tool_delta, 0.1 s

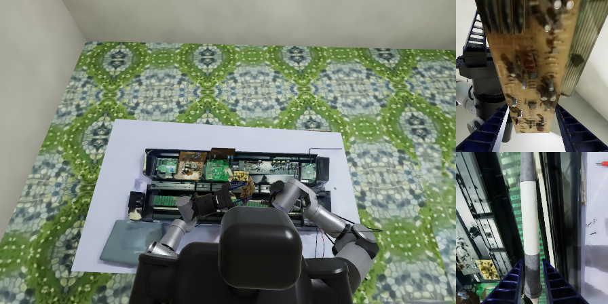R 195 1172 324, -2 99 16, -20 15 -97, 26. L 84 1067 353, 95 -13 29, -29 0 96, 62. Camera 1318, 0 89 46, 100 0 0

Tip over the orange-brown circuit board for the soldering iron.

R536485502500502499474 L505501498505510503460
